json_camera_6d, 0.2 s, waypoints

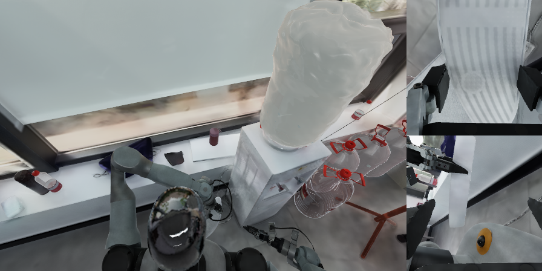R 226 484 989, -83 -24 51, 41 37 84, 91. L 74 427 1053, 28 61 74, -82 -24 51, 61. Camera 1529, 0 -64 -77
{"right": {"position": [0.226, 0.484, 0.989], "rotation": [0.390, -0.897, 0.206, 0.406, 0.368, 0.836], "gripper": 0.091}, "left": {"position": [0.074, 0.427, 1.053], "rotation": [-0.491, 0.754, -0.436, -0.824, -0.239, 0.514], "gripper": 0.061}}

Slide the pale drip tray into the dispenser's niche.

{"right": {"position": [0.187, 0.486, 0.982], "rotation": [0.412, -0.869, 0.273, 0.377, 0.435, 0.818], "gripper": 0.092}, "left": {"position": [0.074, 0.427, 1.053], "rotation": [-0.491, 0.754, -0.437, -0.824, -0.238, 0.514], "gripper": 0.020}}
